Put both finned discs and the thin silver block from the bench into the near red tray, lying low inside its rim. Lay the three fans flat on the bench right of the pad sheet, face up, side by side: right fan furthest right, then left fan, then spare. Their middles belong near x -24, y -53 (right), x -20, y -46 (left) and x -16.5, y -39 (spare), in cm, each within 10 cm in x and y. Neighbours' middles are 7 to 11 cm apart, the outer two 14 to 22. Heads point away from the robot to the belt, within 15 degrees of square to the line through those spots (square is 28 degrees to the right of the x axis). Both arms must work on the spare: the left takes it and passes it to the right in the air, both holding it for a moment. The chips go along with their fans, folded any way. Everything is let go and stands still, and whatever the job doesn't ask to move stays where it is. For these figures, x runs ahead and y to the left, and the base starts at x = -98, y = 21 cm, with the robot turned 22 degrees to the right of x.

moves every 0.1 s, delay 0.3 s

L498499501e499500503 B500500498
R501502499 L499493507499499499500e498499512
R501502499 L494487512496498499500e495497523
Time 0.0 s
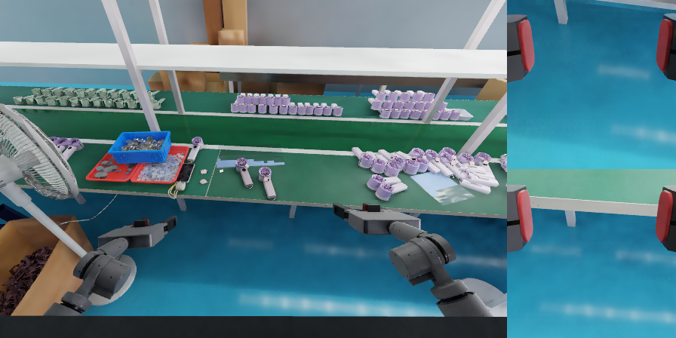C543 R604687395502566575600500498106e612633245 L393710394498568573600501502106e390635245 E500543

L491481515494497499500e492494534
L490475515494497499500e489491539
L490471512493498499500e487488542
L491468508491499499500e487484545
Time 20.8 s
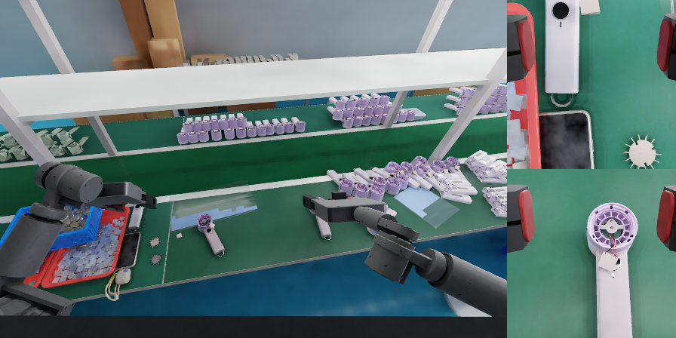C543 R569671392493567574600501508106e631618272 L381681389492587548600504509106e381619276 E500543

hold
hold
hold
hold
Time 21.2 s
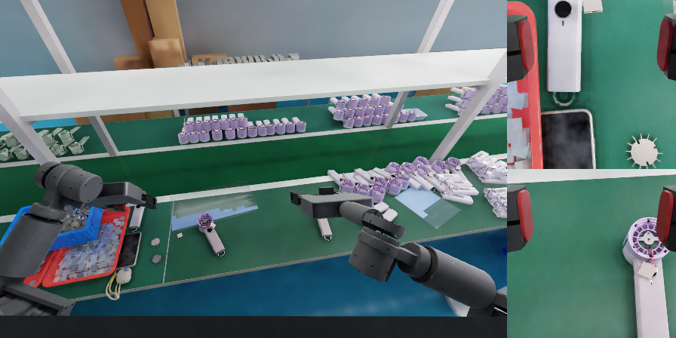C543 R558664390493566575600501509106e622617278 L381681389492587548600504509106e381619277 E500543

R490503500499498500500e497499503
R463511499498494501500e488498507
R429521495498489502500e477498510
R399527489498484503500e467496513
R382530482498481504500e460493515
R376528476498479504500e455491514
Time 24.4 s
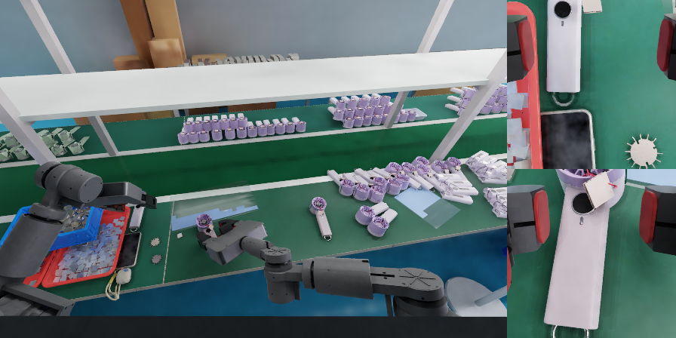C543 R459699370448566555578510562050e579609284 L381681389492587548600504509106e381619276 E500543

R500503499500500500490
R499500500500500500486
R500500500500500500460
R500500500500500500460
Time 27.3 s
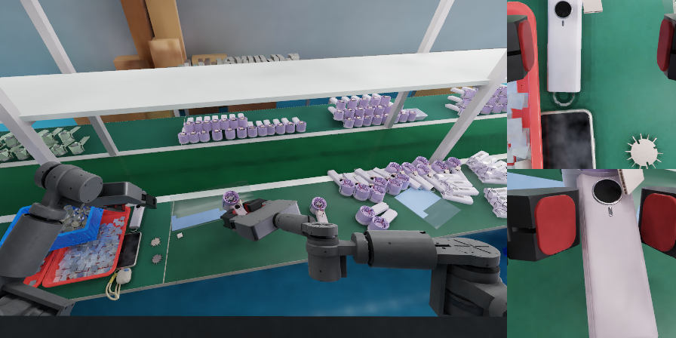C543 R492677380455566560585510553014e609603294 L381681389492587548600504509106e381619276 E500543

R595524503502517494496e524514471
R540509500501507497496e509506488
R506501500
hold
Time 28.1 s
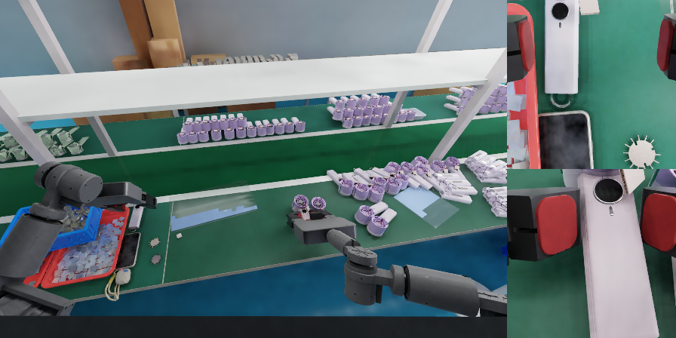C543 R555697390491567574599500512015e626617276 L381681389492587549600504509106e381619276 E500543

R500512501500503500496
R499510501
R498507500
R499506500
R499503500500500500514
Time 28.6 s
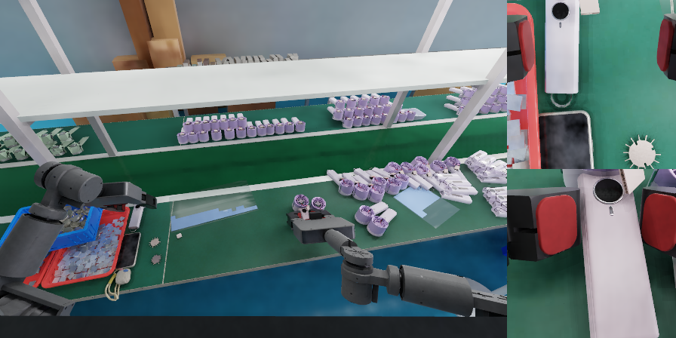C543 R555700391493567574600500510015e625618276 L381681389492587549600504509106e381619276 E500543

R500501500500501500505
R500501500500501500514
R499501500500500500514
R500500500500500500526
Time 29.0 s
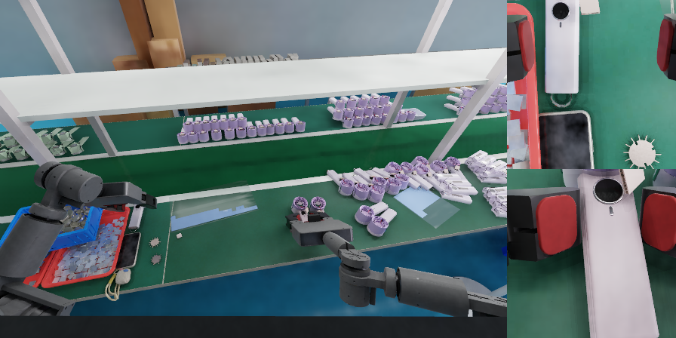C543 R555702390492567574600500510015e624618276 L381681389492587549600504509106e381619276 E500543

R500500499500500500510
R500500500500500500523
R500500500500500500514
R500498500500500500517
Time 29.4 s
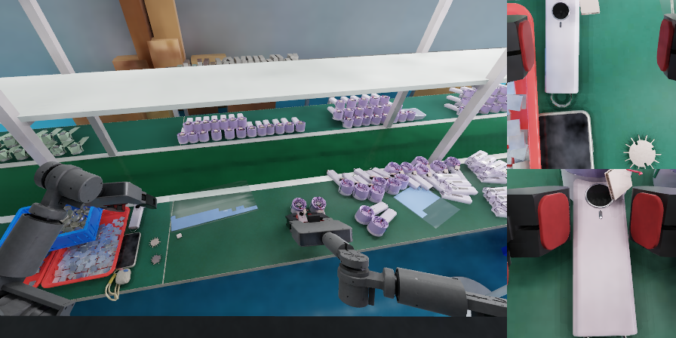C543 R555702390493567574600500509031e623618276 L381681389492587549600504509106e381619276 E500543

R500498500500500500522
R500491500
R500484500500500500509
R500470500500500500513
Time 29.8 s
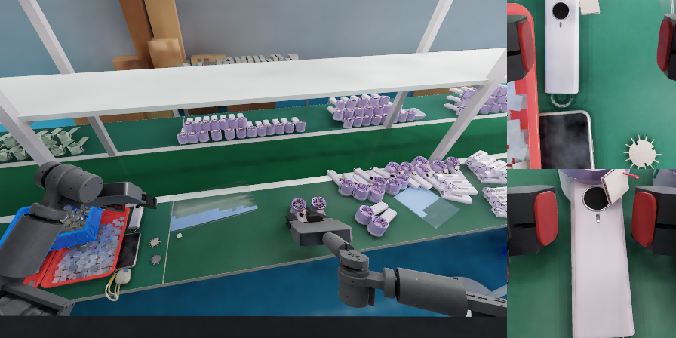C543 R555701390493567574600500509051e624618276 L381681389492587549600504509106e381619276 E500543

R501459501
R500455500500500500540
R501454500500500500540
R481460496500500500522
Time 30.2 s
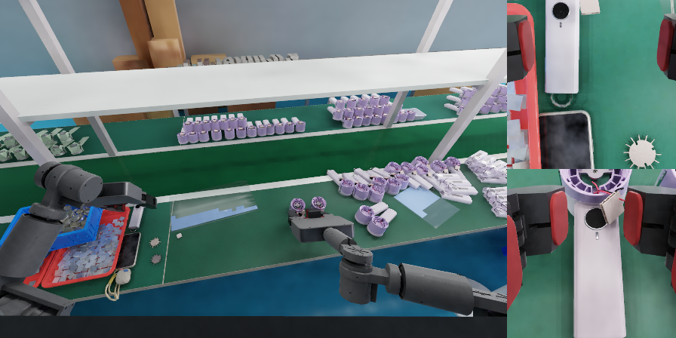C543 R554690390492567574600501510051e624616278 L381681389492587549600504509106e381619276 E500543

R462466493500500500512
R453468490500500500509
R451468489
R452468489
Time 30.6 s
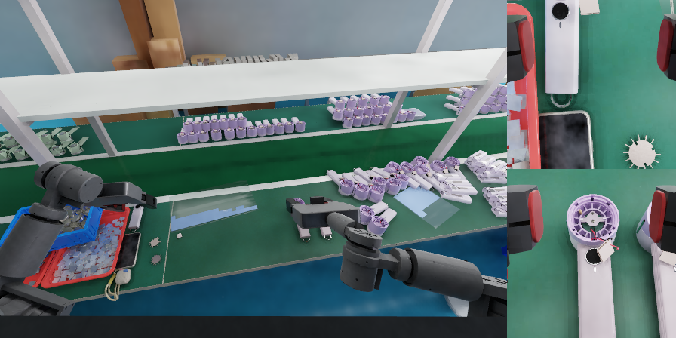C543 R551674390494566575600500509102e621613283 L381681389492587549600504509106e381619276 E500543

R452467490
R452468490
R452468490
R471481493
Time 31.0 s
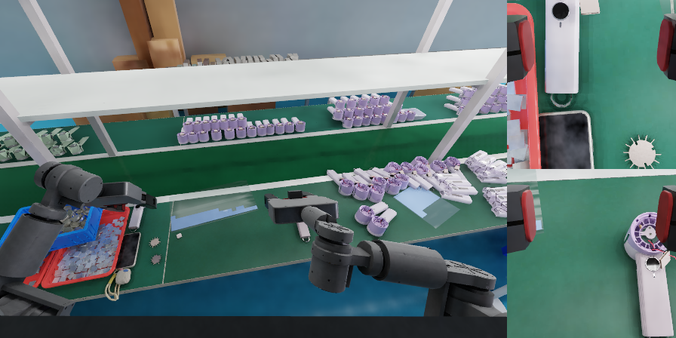C543 R528660385493567574600500510106e601608290 L381681389492587549600504509106e381619276 E500543

R491493497e493492504
Re501496504
R501502499
hold
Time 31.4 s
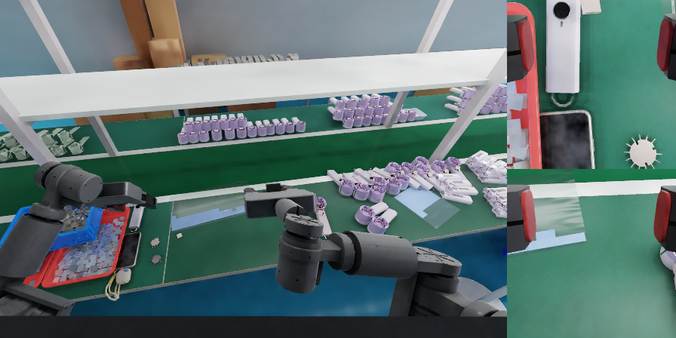C543 R515652382492567574599501510106e588603293 L381681389492587549600504509106e381619276 E500543

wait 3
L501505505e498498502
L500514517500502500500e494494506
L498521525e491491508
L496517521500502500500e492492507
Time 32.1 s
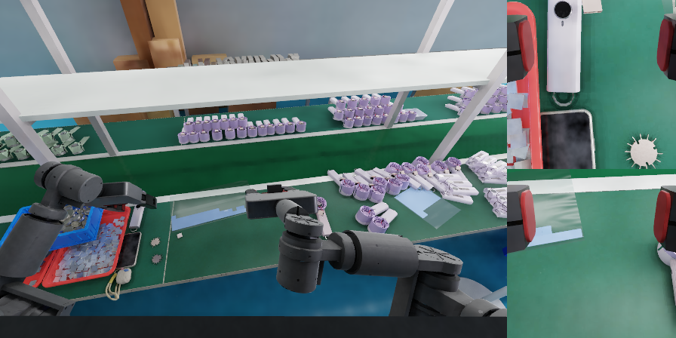C543 R516652382493567574600500510106e588603293 L381681390493587549600504509106e381619277 E500543

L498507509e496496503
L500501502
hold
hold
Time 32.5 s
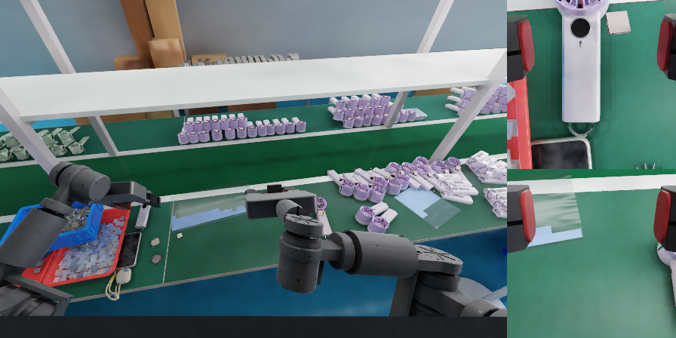C543 R516652382493567574600500510106e588603293 L381688397494587548600504506106e378616279 E500543

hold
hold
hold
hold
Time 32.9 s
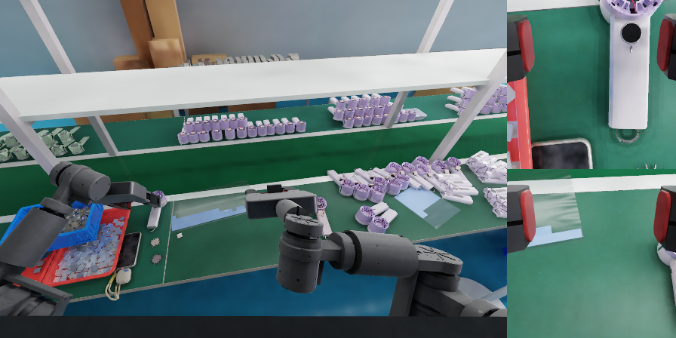C543 R516652382493567574600500510106e588603293 L381688397494587548600504506106e378616279 E500543

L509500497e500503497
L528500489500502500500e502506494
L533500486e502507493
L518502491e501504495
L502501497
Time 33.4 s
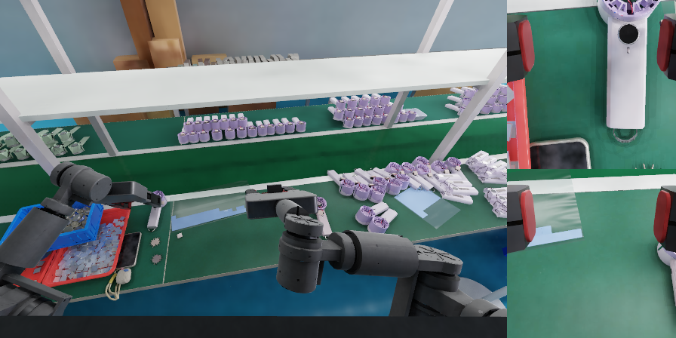C543 R516652382493567574600500510106e588603293 L385688396494587549600504505106e378616279 E500543

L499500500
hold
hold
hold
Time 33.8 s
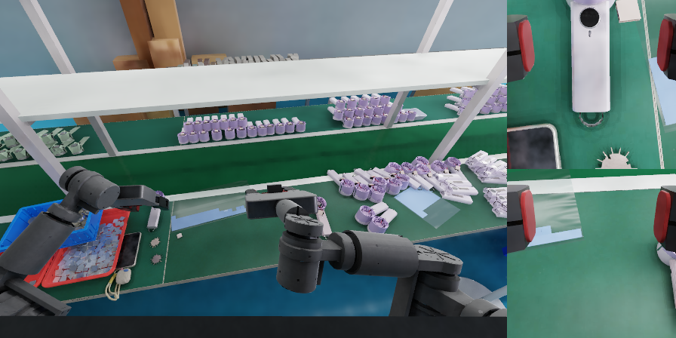C543 R516652382493567574600500510106e588603293 L391688394495587549600503504106e379617278 E500543

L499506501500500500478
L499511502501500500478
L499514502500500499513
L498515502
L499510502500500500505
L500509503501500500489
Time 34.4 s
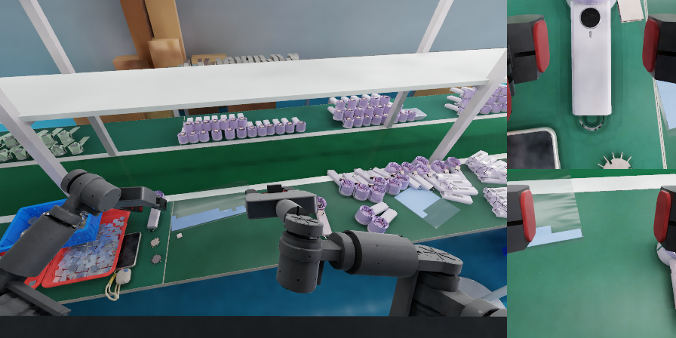C543 R516652382493567574600500510106e588603293 L391691394495587549600503504083e379618277 E500543

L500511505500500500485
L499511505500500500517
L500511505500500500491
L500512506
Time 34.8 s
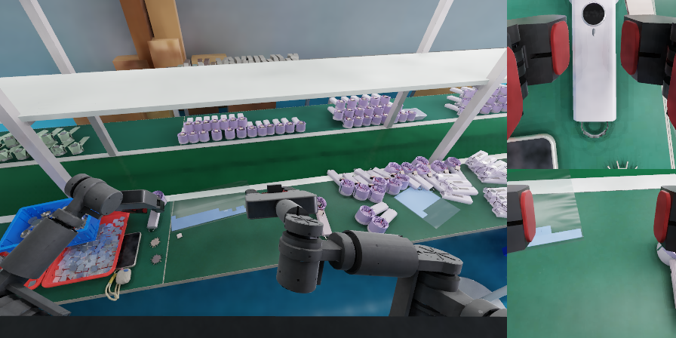C543 R516652382493567574600500510106e588603293 L390696395496587549600503504062e379619276 E500543

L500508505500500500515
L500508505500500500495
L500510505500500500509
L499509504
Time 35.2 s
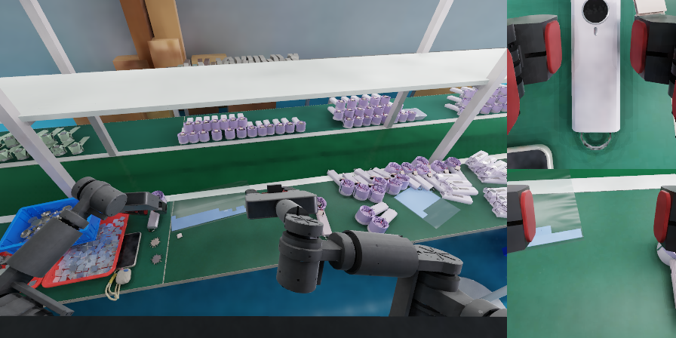C543 R516652382493567574600500510106e588603293 L389701397495587549600503504051e380618277 E500543

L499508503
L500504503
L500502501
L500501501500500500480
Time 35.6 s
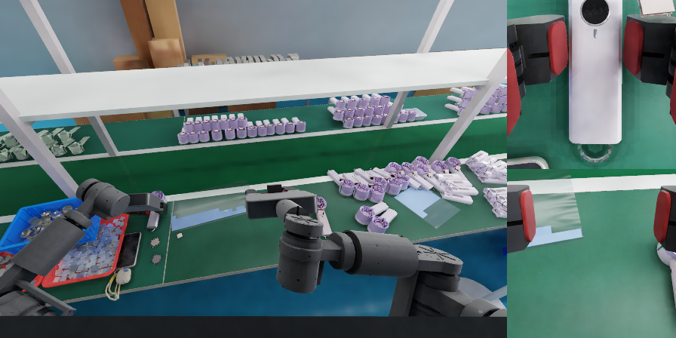C543 R516652382493567574600500510106e588603293 L389704399496587549600503504062e381618278 E500543

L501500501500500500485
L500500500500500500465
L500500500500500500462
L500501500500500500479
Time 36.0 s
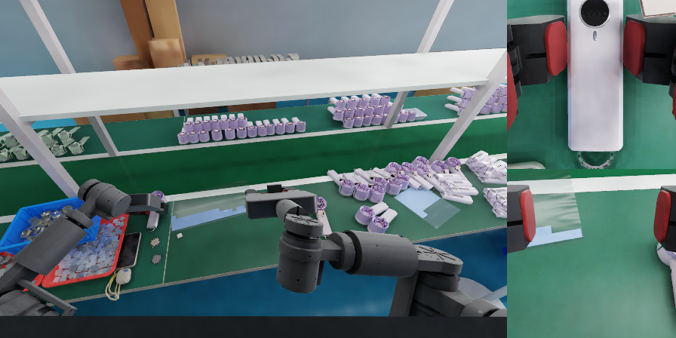C543 R516652382493567574600500510106e588603293 L389705400495587549600503504041e381618278 E500543

L500501500500500500487
L500496500
L500492500
L500486500
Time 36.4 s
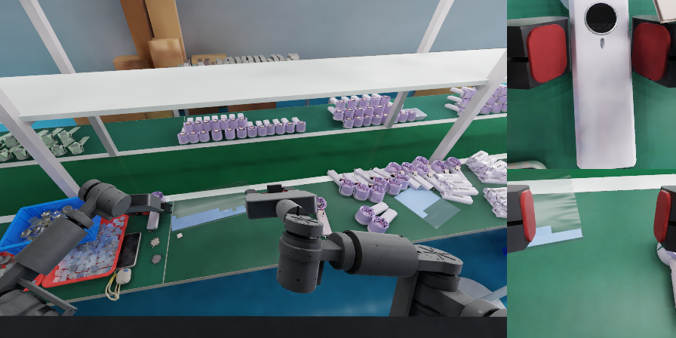C543 R516652382493567574600500510106e588603293 L389705400495587549600503504015e381618278 E500543

L500481500
L514477487500492500497
L529474475500484500497
L536473471499481500497
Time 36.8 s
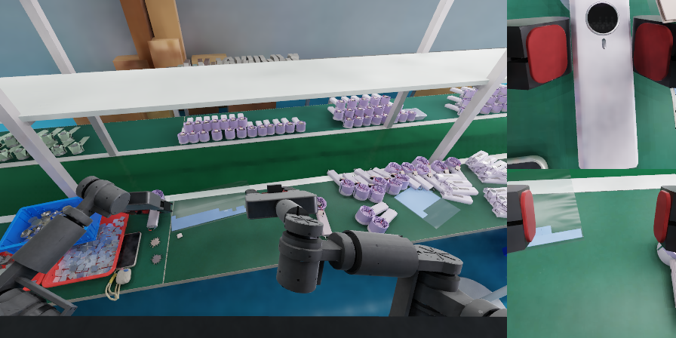C543 R516652382493567574600500510106e588603293 L390701399496587549600503504014e382618279 E500543

L534473471499481500497
L534472471500481500497
L535472471499481499497
L535471471499480499497
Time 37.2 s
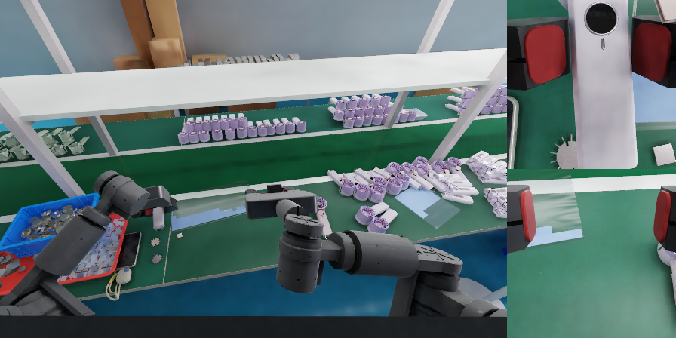C543 R516652382493567574600500510106e588603293 L402689388483588545595503530013e397619281 E500543

L535470472500480500497
L535471472500481500497e535476518
L535471471499481500497e531471519
L534471471499481500497
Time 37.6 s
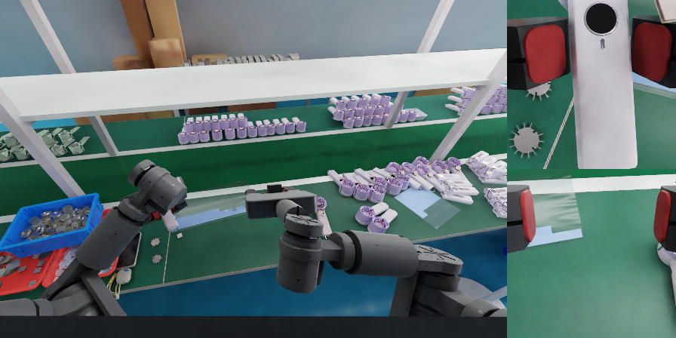C543 R516652382493567574600500510106e588603293 L417677376472588538583502556013e417615285 E500543

L535471472500481499497
L521482485500490500497
L506494496
hold
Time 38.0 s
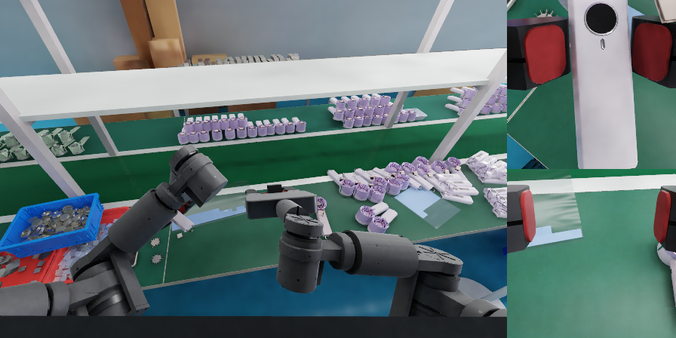C543 R516652382493567574600500510106e588603293 L430667366464589529566502575013e429605291 E500543

hold
hold
R492502498499497500500e500499501
R472507492497489499500e500498502
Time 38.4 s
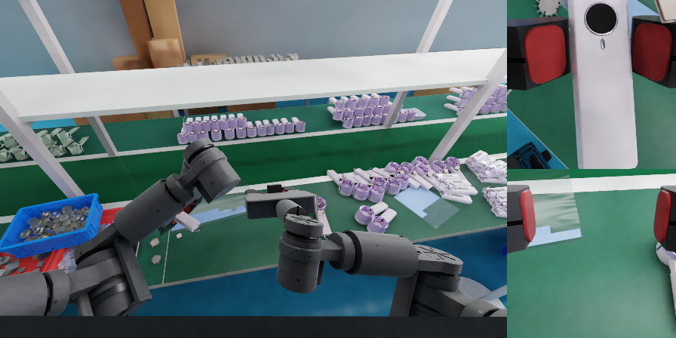C543 R516652382493567574600500510106e588602293 L434664363463589527563503578013e431600295 E500543

R446511483496479498500e500496503
R425512473496471499500e501495504
R414509463496467501500e501494505
R412502455497466502500e500493505
R418494452499468504500e500493505
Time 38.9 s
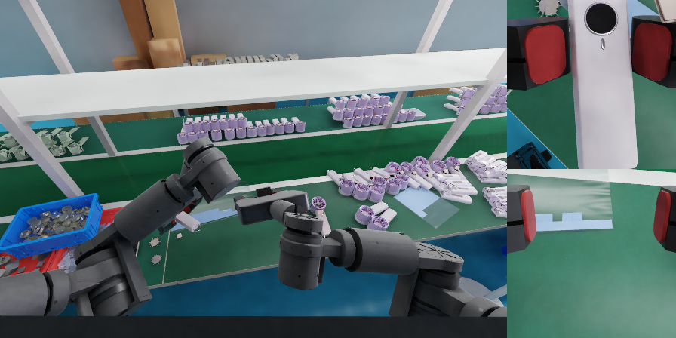C543 R495656375475570566593500536106e588601294 L434664363462589527563503578013e431600295 E500543

R429487454501472506500e501494504
R446485463501478506500e501496503
R469489477501487504500e500497502
R489495491501496501500e500498501
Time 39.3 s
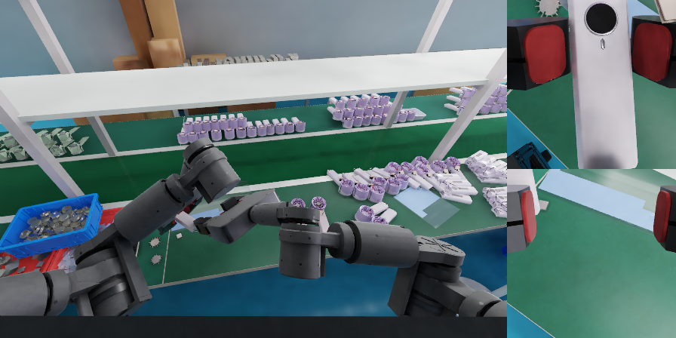C543 R461654356444569546567505574106e588599296 L434664363462589527563503578013e431600295 E500543

R498500499
hold
hold
hold
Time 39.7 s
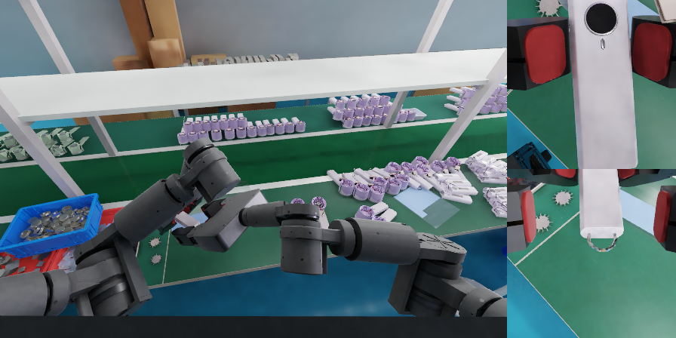C543 R454652350438567541558505581106e589598297 L434664363462589527563503578013e431600295 E500543

hold
R497503503499500500496
R493508506
R492510507
R492509506
R494507505
